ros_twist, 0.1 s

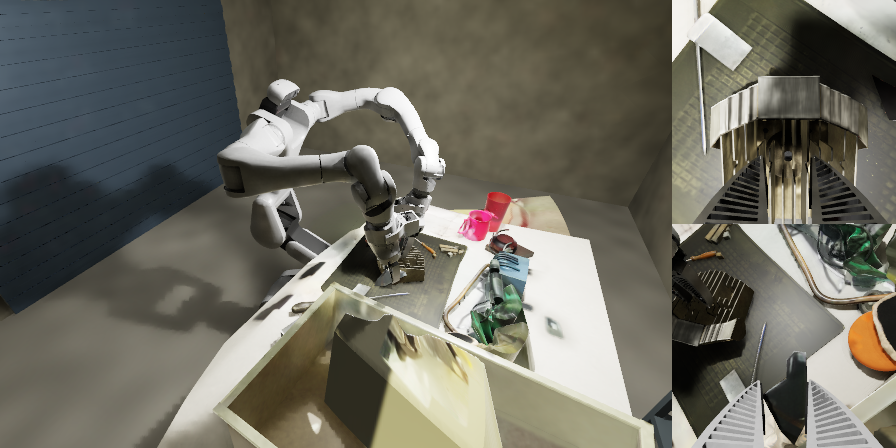R 325 -336 226, 12 31 -94, 67 -73 -15, 44. L 321 -68 103, -13 -7 -99, -44 90 -1, 45. Base. Camera 423 -1083 900, -28 78 -56, 94 34 0

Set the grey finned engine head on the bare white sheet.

right_twist: {linear: {x: 0.000, y: 0.000, z: 0.000}, angular: {x: 0.00, y: 0.00, z: 0.00}}
right_gripper: {position: 0.037}
left_twist: {linear: {x: -0.025, y: 0.029, z: -0.084}, angular: {x: 0.02, y: 0.09, z: 0.05}}
left_gripper: {position: 0.046}
cmd_vel: {linear: {x: 0.000, y: 0.000}, angular: {z: 0.00}}
